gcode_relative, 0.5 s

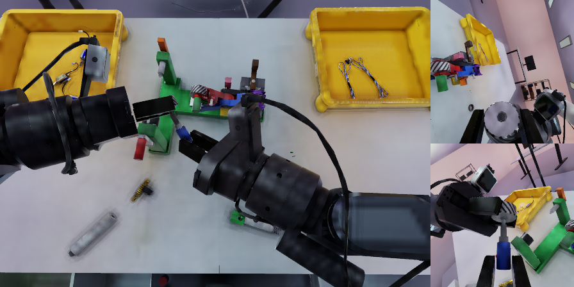R 255 46 242, 51 84 -19, 66 -52 -53, 16. L 304 79 267, 35 -91 -21, -27 -31 91, 36. Camera 143 3 602, 29 0 -96, 1 -100 0

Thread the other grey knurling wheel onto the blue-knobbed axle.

T1 G91 G1 X0.1 Y-0.1 Z0.2 A0.0 B0.0 C0.0 S0.0
T2 G91 G1 X-1.8 Y-1.2 Z-0.9 A3.3 B-3.2 C-1.9 S33.1
